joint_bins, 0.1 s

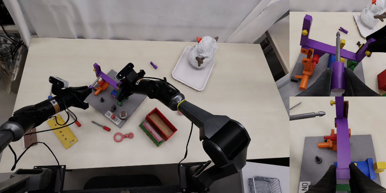R joints 37 102 -68 33 20 -41, 358 21 184, 44 55 -71, 79 -62 0, 15. L joints -3 80 -27 73 -41 -68, 319 155 193, 65 -63 -42, -54 -77 33, 16. Camera -3 0 859, 41 -11 -91, -2 -99 11

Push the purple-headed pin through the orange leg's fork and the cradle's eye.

128 128 128 128 128 128 0 128 128 128 128 128 128 0
